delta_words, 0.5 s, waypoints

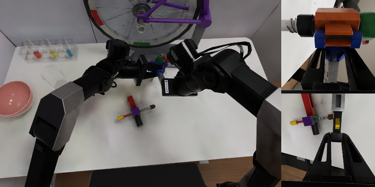R 92 525 246, -30 93 22, 95 28 12, 15. L 64 562 351, 92 35 19, 27 -91 33, 30. Camera 696, 0 91 42, 100 0 0

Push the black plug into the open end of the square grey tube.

R left 1 down 2 away 7 tipaway 0 close 15 L tipaway 0 close 30
